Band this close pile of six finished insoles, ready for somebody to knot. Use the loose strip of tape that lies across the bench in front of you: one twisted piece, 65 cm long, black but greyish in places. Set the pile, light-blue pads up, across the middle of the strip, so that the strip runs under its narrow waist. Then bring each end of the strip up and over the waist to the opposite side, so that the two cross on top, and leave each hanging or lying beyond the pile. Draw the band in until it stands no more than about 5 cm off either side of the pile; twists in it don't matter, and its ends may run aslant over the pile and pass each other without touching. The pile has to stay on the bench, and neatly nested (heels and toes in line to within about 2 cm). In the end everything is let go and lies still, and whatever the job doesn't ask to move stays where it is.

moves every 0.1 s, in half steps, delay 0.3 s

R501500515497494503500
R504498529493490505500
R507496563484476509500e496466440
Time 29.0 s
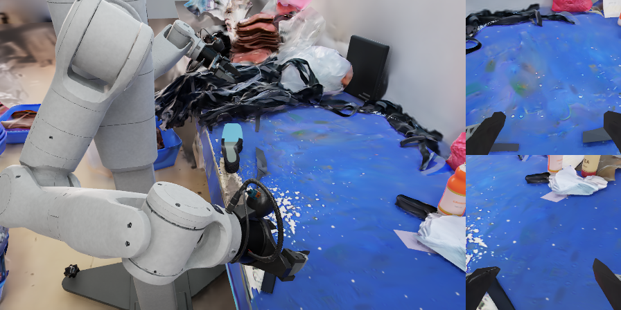C533 R528612350567557548558501418082e418594358 L508609549582556489487500401083e411602497

R509496590478464516500e510450406
R505500620471452522500
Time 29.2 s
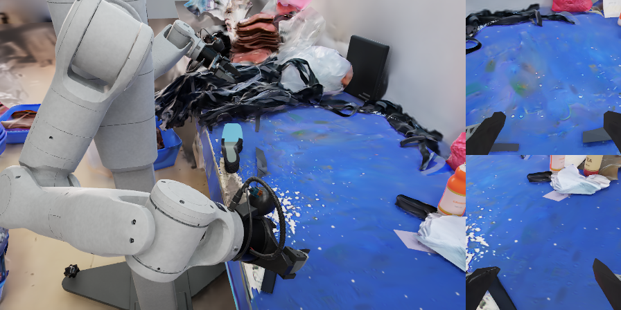C533 R528612351565559548559501420082e419593356 L508609549582556489487500401083e411602497

R509498631464444525500
R512492635464438525500e667410360
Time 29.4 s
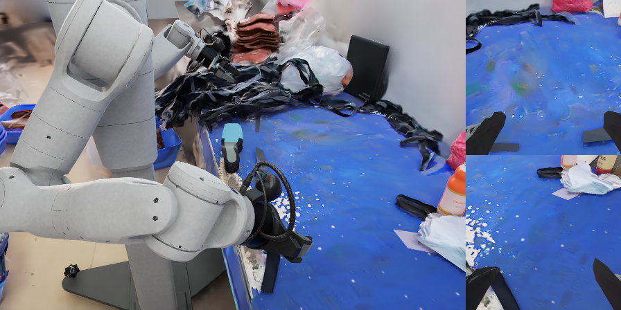C533 R530611358558564550567498425082e420590349 L508609549582556489487500401083e411602497

R513492632462438525500e715376382
R511498621460438526500
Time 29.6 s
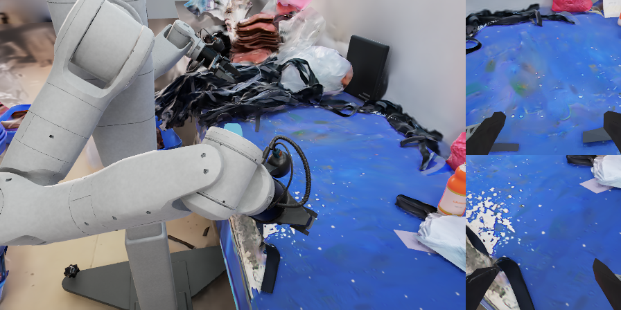C533 R530611371542575551579497439082e428584337 L508609549582556489487500401083e411602497

R517496614460440524500
R522492619453434527500e764420585
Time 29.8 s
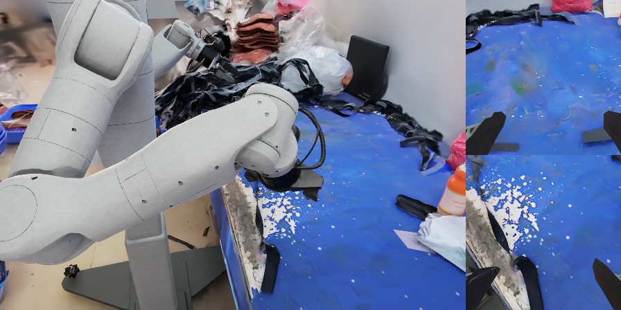C533 R532610386523584549591499458082e446575324 L508609549582556489487500401083e411602497

R526486638444422531500e795366641
R534482655432410532500e811304708
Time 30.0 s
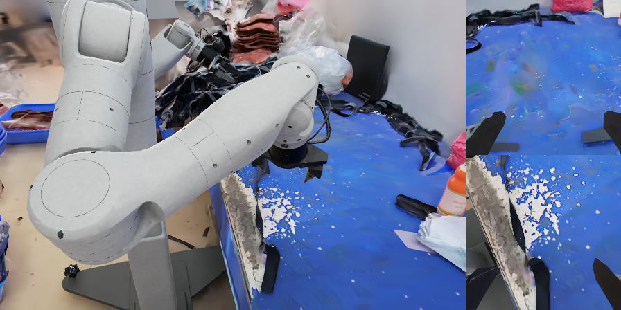C533 R532610397508590543597503475082e466566319 L508609549582556489487500401083e411602497

R544480659415398533500e806236788
R552482658404392527500e771200861
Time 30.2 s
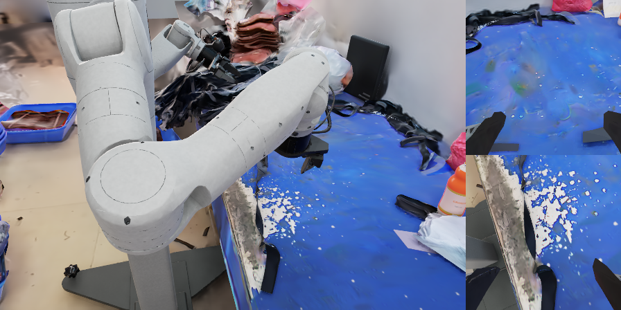C533 R531611406497591541599509487082e479565323 L508609549582556489487500401083e411602497

R571484646395390514500e706172935
R588492631398406497500e624192954
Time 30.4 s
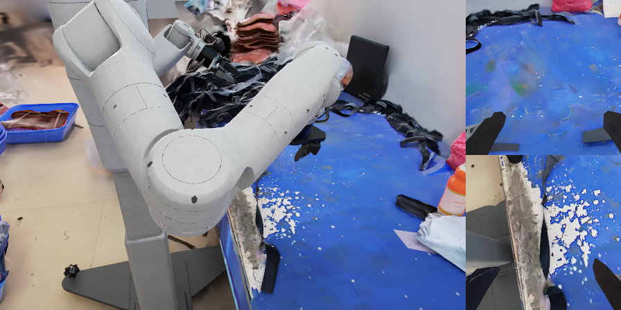C533 R529611420482590541598518503082e493563332 L508609549582556489487500401083e411602497

R613498620408424478500e526226970
R625506623433452461500e468302900
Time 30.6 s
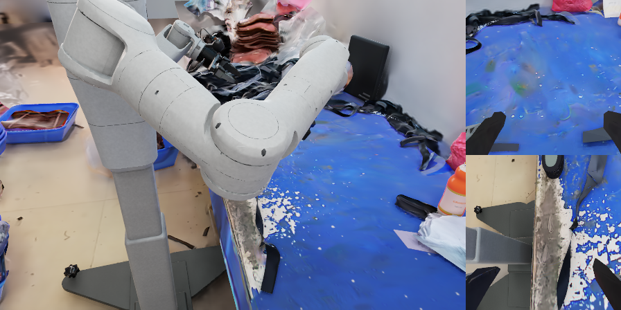C533 R523611436462587532591531526082e509558347 L508609549582556489487500401083e411602497

R626512639459476450500e430386818
R584520651495500448500e438446685
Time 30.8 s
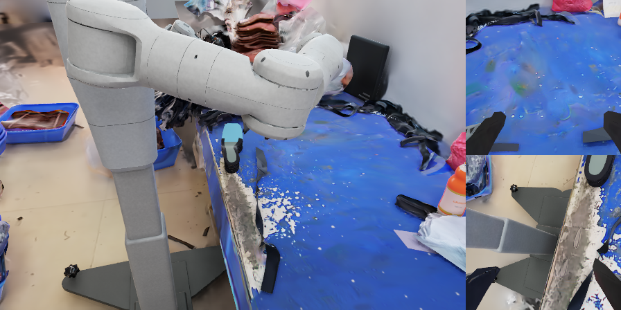C533 R516614449446584510578545544082e521546371 L508609549582556489487500401083e411602497

R509544639522518462500e476496554
R447568593536530483500
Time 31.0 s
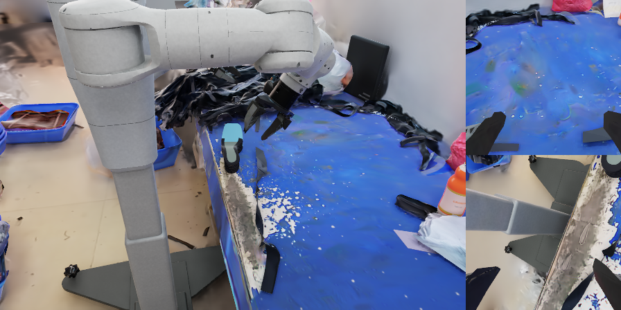C533 R520618458449585489573550546082e521534398 L508609549582556489487500401083e411602497

R420576577543534491500
R406576574545534491500
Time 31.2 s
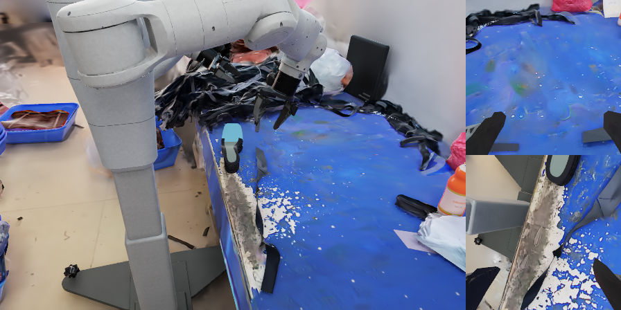C533 R527621475465594493582534545082e516529414 L508609549582556489487500401083e411602497

R400578577547536490500
R407572570543534491500e486644442
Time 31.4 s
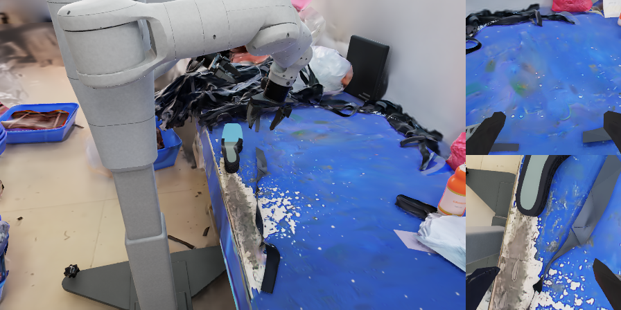C533 R523629484473596511590521538082e519533409 L508609549582556489487500401083e411602497

R410568565540532494500e467640462
R430546542527520500500
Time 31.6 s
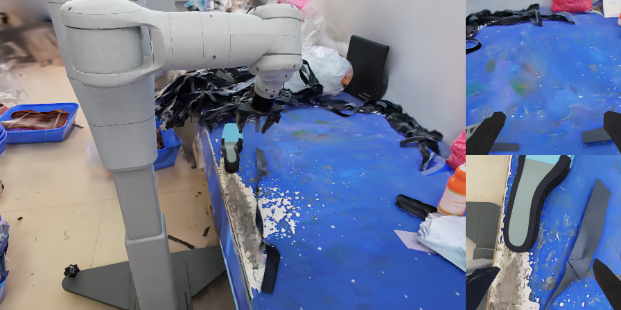C533 R516636492481594529595510529082e521543401 L508609549582556489487500401083e411602497

R456528523514512501500
R485508513508506502500
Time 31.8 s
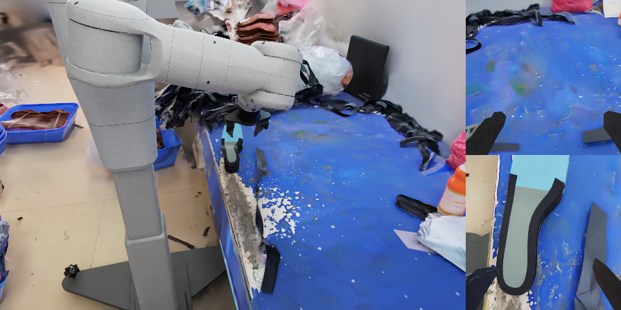C533 R509644499491589545598501517082e519556396 L508609549582556489487500401083e411602497

R489504502
hold
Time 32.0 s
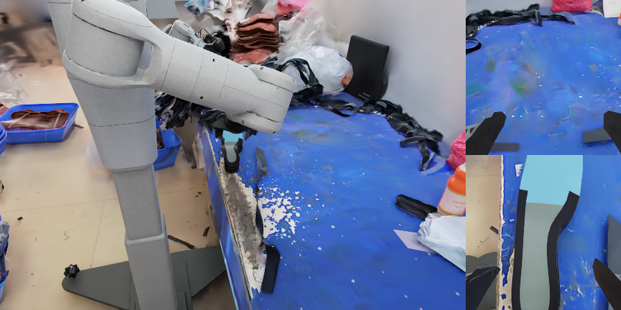C533 R503648503495585552599500511082e516565394 L508609549582556489487500401083e411602497

hold
hold
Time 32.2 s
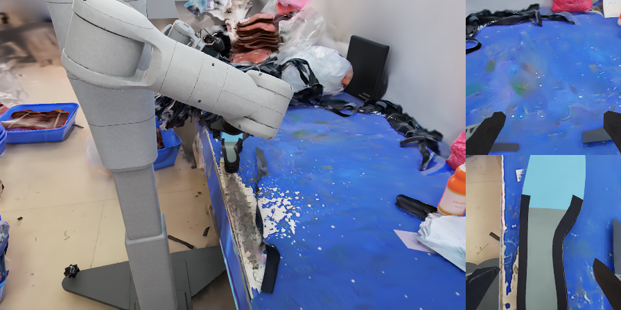C533 R501649504495584554600500510082e515567394 L508609549582556489487500401083e411602497

R497506512
R496512520
R494530538
R493548550498498500500
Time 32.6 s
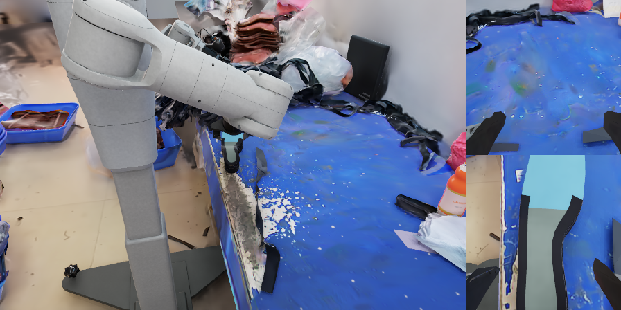C533 R501649504495584554600500510082e515567394 L508609549582556489487500401083e411602497

R493560543
R499564533
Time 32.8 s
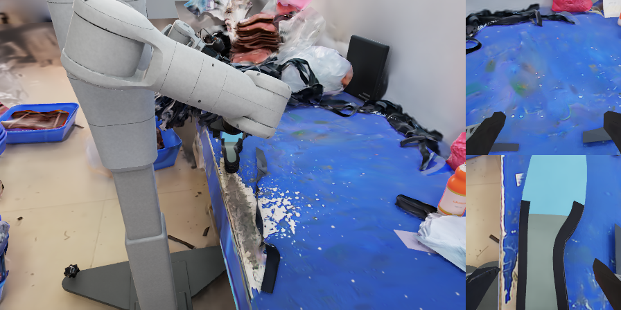C533 R501651507494584555600500510082e514568397 L508609549582556489487500401083e411602497

R500562518
R499556512
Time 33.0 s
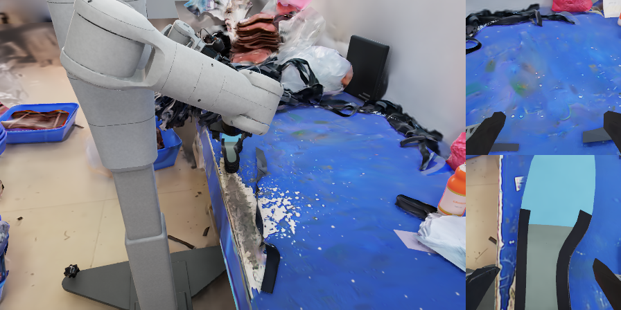C533 R500655513494584555599500511082e511570403 L508609549582556489487500401083e411602497

R501544504e473526513
R500532500e480524506
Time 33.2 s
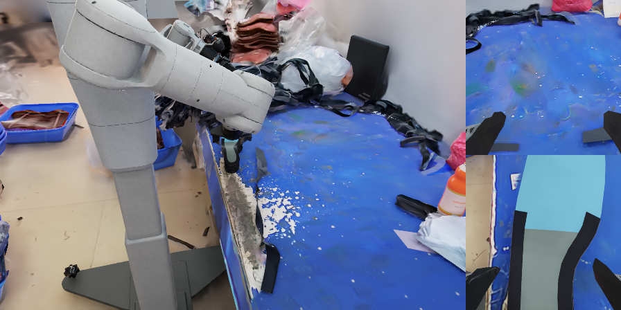C533 R500662516494584554599500511082e508572408 L508609549582556489487500401083e411602497

R498516500
R498504502
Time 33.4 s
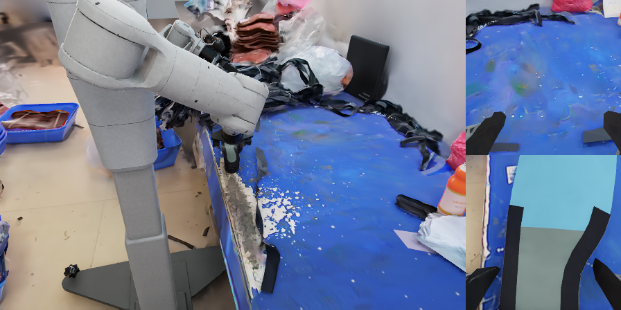C533 R500667517494584554599500511082e505574411 L508609549582556489487500401083e411602497

hold
hold
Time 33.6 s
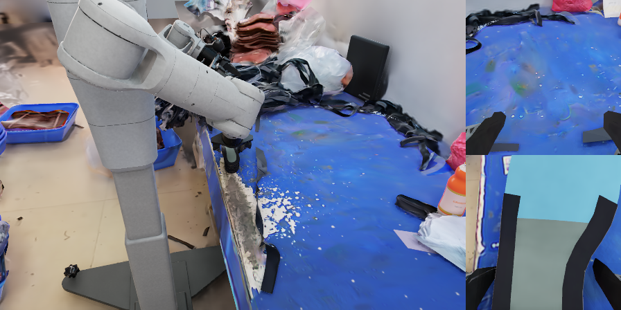C533 R500669517494584554599500511082e503576411 L508609549582556489487500401083e411602497

hold
hold
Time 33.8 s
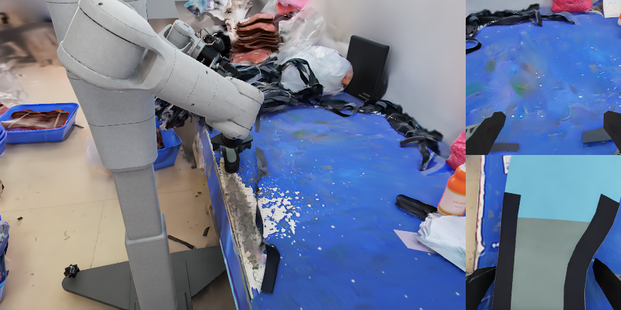C533 R500670517494584554599500511082e503576411 L508609549582556489487500401083e411602497

R500504500
R500508500
R500510498
R500508498
R500508498
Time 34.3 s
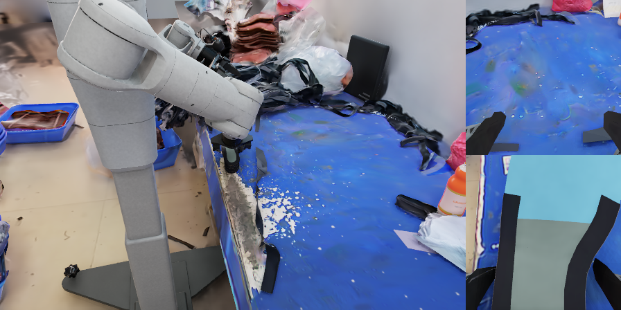C533 R500670518494584554599500510082e503577412 L508609549582556489487500401083e411602497

R498508498
R498510498
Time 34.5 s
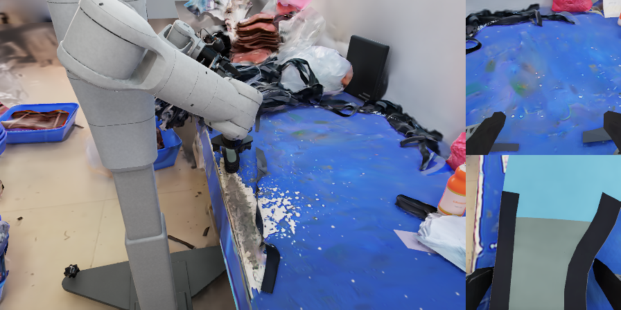C533 R500671518494584554599500510082e502577412 L508609549582556489487500401083e411602497

R498510500
R500510498
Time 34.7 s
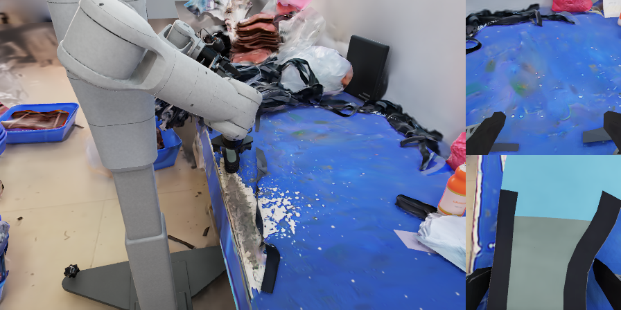C533 R500671518494584554599500510082e502577412 L508609549582556489487500401083e411602497

R500510498
R500510498
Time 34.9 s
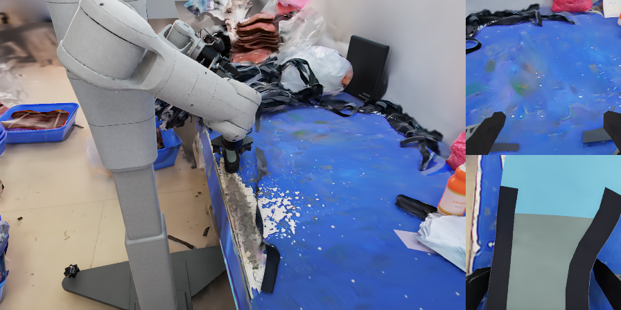C533 R500672518494584554599500510082e502577412 L508609549582556489487500401083e411602497

R498510498
R500500500
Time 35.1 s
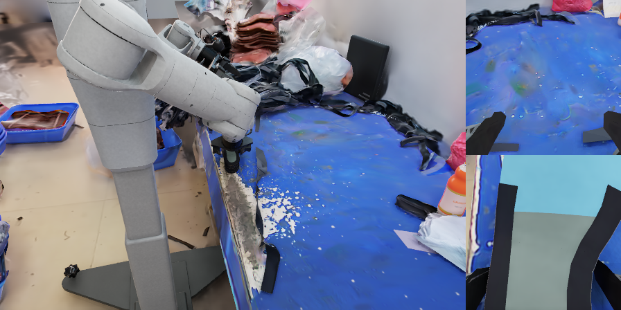C533 R500673518494584554599500510082e501578413 L508609549582556489487500401083e411602497

R500500500500500500500
hold
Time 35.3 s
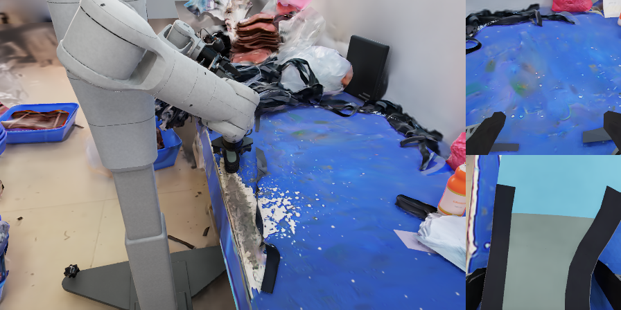C533 R500673518494584555599500510082e501578413 L508609549582556489487500401083e411602497

hold
R500502498500500500460
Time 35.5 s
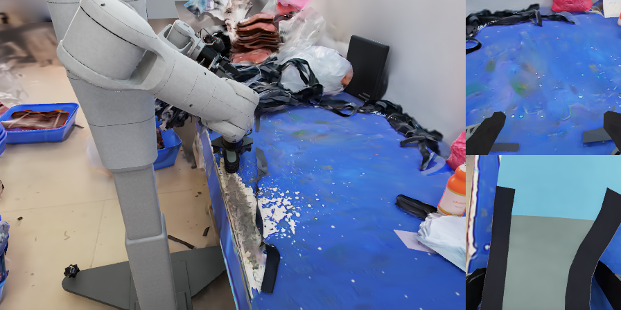C533 R500673518494584555599500510082e501578413 L508609549582556489487500401083e411602497

R500500498500500500460
R500500498500500500473
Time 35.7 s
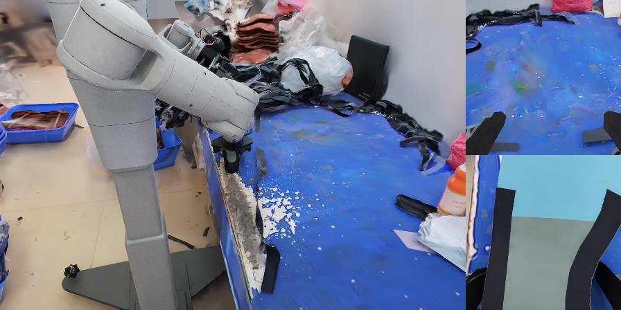C533 R500673519494583555599500510082e501578413 L508609549582556489487500401083e411602497

R500500498500500500476
R500500500500500500476
